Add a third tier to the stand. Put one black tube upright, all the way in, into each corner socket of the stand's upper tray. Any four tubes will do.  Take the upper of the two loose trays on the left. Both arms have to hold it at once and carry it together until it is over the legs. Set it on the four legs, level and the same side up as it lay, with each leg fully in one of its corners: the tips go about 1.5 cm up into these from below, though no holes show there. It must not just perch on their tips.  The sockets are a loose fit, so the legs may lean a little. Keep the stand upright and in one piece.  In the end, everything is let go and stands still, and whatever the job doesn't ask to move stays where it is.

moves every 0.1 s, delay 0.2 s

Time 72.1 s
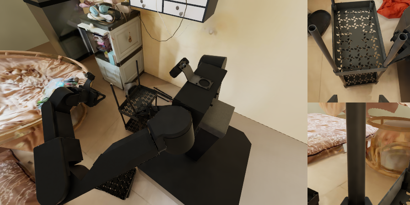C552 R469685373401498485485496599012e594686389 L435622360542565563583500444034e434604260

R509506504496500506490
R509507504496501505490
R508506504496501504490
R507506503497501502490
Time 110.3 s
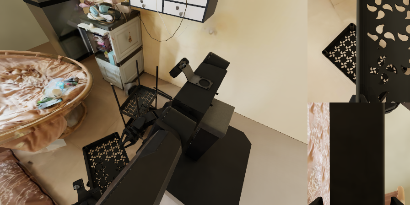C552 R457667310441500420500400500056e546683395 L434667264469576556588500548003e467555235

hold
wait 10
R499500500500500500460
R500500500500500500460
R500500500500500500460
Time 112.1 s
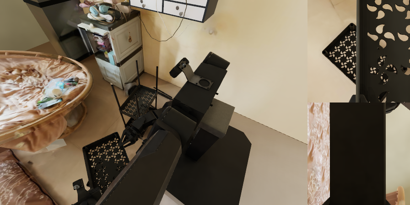C552 R457667310441500419500400500038e545683395 L434667264469576556588500548003e467555235

R505486511500503500490 L499486513500503500497
R509473522501506501490 L499472526501506500497
R513464529500507501490e507499519 L500464537502507500497
R515459534500508501490e507498521 L501458543502509501497
R515455536501508503490 L501456545502509501497
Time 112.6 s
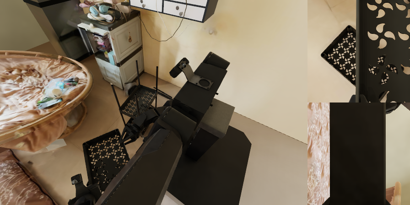C552 R459660313437501422498400500038e546683396 L434661269472578556590500544003e470550236

R515454535500509503490 L500455546502510502497
R516455535500509502490 L501455545502510502497
R515455535500509502490e495496511 L502457546502510501497
R515455535500509502490e490494511 L500456547502510502497
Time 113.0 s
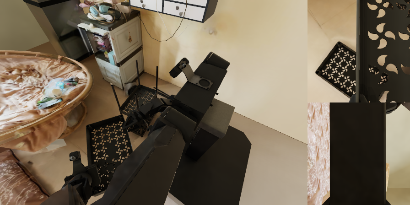C552 R464645325429501429498400500038e547683401 L434646283479578559594500535003e476540241

R515460538501510503490 L501460550502511502497
R517464540500510502490 L502464552502511501497
R517472542500510501490 L503472555501511501497e494494512
R517476544500511502490e501497511 L503475558502512502497e489498512
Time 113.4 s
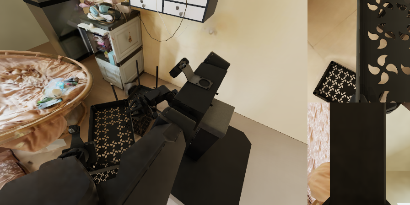C552 R469629338421501439498400499038e544681404 L434630301486577562597499523003e479532247

R518483546500511502490e509498518 L505482562503512501497
R518488549501511502490 L506489563502512500497
R519494548500511502490 L508493563501512500497
R519496547500511502490e537486561 L507495562501512501497e471500536
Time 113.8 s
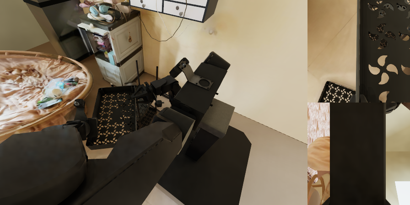C552 R474622355413502450498400500038e545680408 L435623322494577563600500510003e474530254

R518499548502511501490e545473579 L509498563502512500497e471502539
R516497549504511502490 L507497563502511500497
R515499547502511501490 L505496562501511501497
R516500546502511501490 L506497562500511501497
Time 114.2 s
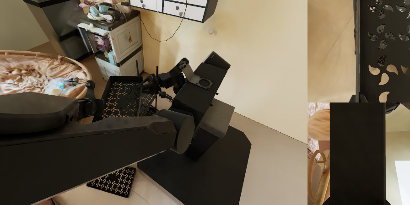C552 R481621373407501462498400502038e559673429 L437622346503577564600500496003e463530270

R516500545503511500490e555462541 L506499561500511500497
R516500544502510500490 L507499561500511500497e485507550
R515501544502510500490e553477511 L507500561501510500497e485511547
R515501544500511500490e553483501 L507498562501510500497
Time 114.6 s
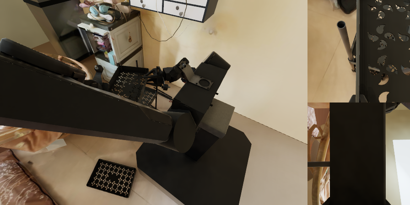C552 R487621390403501475499400501038e579659448 L439621369512577563598500482003e457529292

R514500545500512500490 L506498563501510501497
R514498547501511501490 L506496565502510501497
R513500545501511501490 L506499562501510500497
R513503543501511500490 L506501561501509500497e489526541
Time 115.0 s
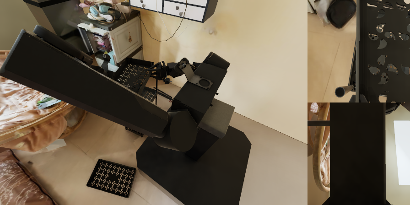C552 R492621407401501488499400500038e598650451 L442622392520577561595500468003e453533311

R509510532501508500490 L503508544501506500497e485527525
R506516521502505500490 L502514529503504499497
R504517509e514497494 L500515512
R502513504e509497496 L499511506
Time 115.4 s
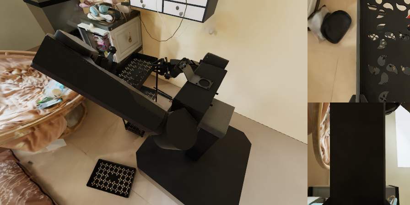C552 R496624420400501499499400500038e612643450 L445625411527577558591500458003e449541326

R502506501 L498503502e491508495
R502502501 L499501502e492507494
R502500500 L501499502
R502499500
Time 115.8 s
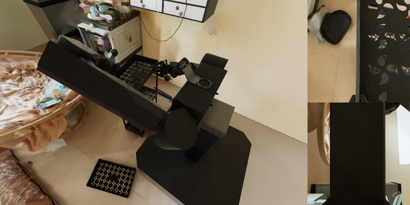C552 R496628422400501500499400501038e615644448 L445629413527577558590501457003e448545328

R502499500 L499498500
R502499500 L499498500
hold
R502499500
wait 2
L499498501
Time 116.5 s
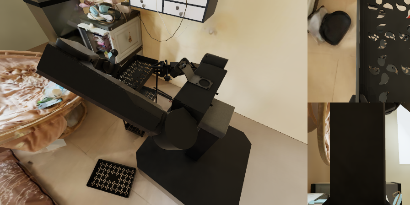C552 R496628422400501500499400501038e615643448 L445629413527577558590500457003e446546328

L499498501
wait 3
R500501501 L497500500500499500498
R500502501500499500490 L497501500
R500505501 L497504499
R500507501 L497507499e491509494
R499509500 L497510499e489512493
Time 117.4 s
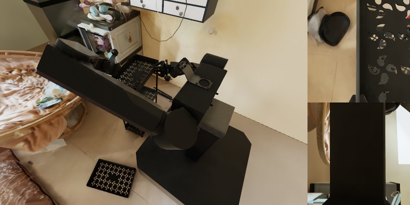C552 R496628422400500500500400500038e616643448 L445629414528576558590500457003e446547327

R499510499 L497510498
R499509499e501498501 L496508498
R499509499e500498501 L496508498
R499509499 L496510498
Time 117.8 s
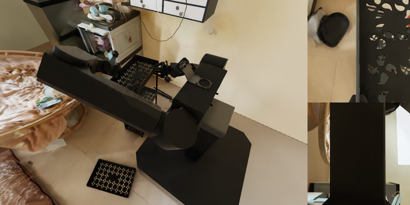C552 R497630422400500500500400499038e617643447 L446631414529576559590500456003e443550326

R499508499 L496509498e492510494
R499507499 L496508497e491510493
R499507499 L496507497
R499507499 L496507497
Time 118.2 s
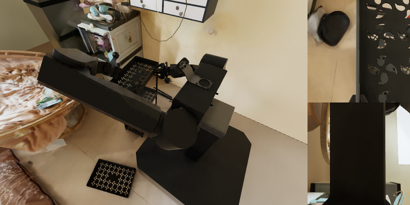C552 R497632423400500500500400499038e618643447 L446633414528576559590500456003e442552326

R499507499 L495506497
R499506499 L495505497
R499506499e499499502 L495505497
R500500500500500500490 L500500500500500500497
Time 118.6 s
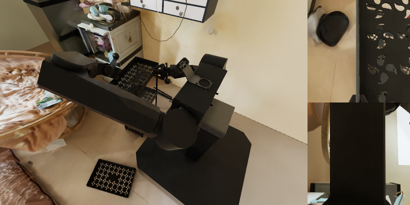C552 R497634423400500500500400498038e618643446 L446635414529576559590500456003e441553325

R500500500
hold
hold
L498501500
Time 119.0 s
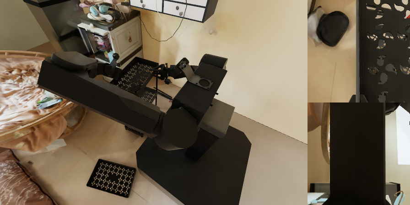C552 R497634423400500500500400499038e618642447 L446635414529576559590500456003e441554325

R499500500499500500540 L498500500500499500540
R499500499499500500540 L499499499500500500540
R500499499499500500540 L499495499500500501540
R500499499499500500531 L498492500500499501530
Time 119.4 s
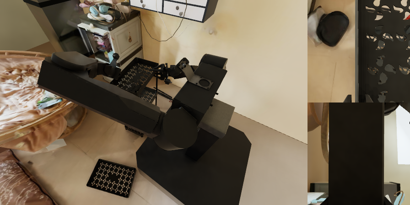C552 R497634423400500501500400499051e618642447 L446635414529576559590500456021e441553325

R506499499499499500517 L497487499500499500517e498498490
R513499498499499500508e514481502 L497480498500499500508e498495487
R526501498e527466500 L496470496
R534503495 L495466494
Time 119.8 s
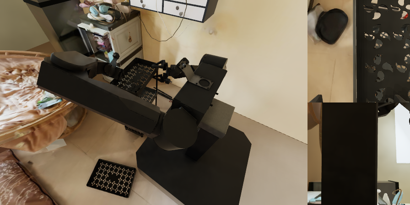C552 R498633424400498501502400498091e620639447 L446633414529577557590499456060e441553324

R537504495 L495461488
R536503496 L496463483
R530502497 L498470475
R525503497e517464495 L501474473
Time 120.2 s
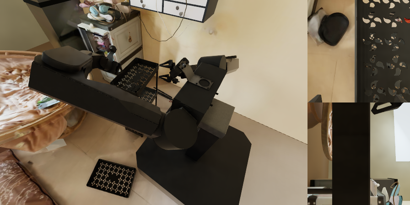C552 R511633424400498501502400499091e631624446 L445621410529576558590499456061e442548317

R517499497e511476495 L503480475
R512503497 L502483479
R506499499 L501490485
R503500499 L499494488
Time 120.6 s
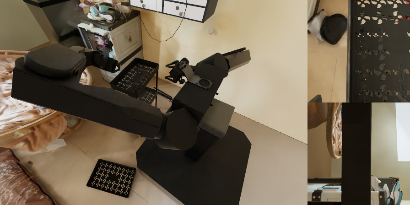C552 R519634423400500501500400499091e638612444 L445611402529576559590500456061e444543307

L499498492
Re499498501 L499500495
Re499498501 L499501497
R501502498 L499501497
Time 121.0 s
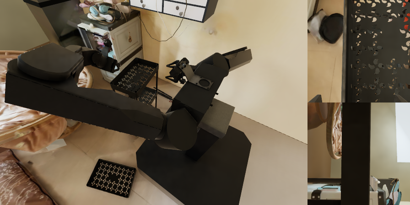C552 R520634423400500500500400499091e639610443 L445609399529575559590500456061e444541303

R500501498 L499501497
L499501497
R501501498 L499500498
R501501498
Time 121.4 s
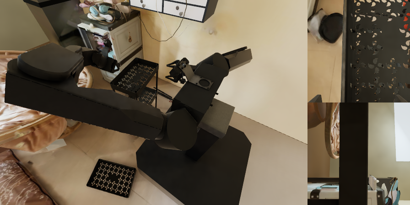C552 R520633423400499501501400499091e638610443 L445609399529576559590500456061e445541303

hold
R501501498
hold
R501501498
R501501498
R501501498
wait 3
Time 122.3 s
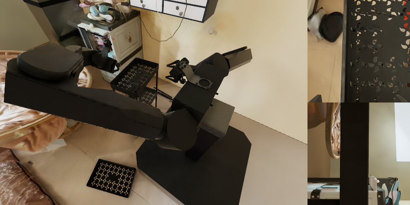C552 R520634423400500501500400499091e638610443 L445609398529576559590500456061e445541303

hold
hold
hold
hold
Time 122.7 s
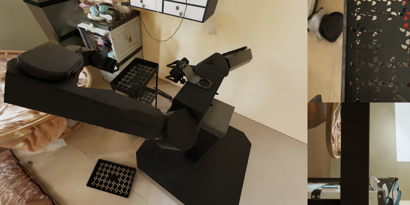C552 R520634423400500501500400499091e638610443 L445609398529576559590500456061e445541303

hold
hold
hold
hold
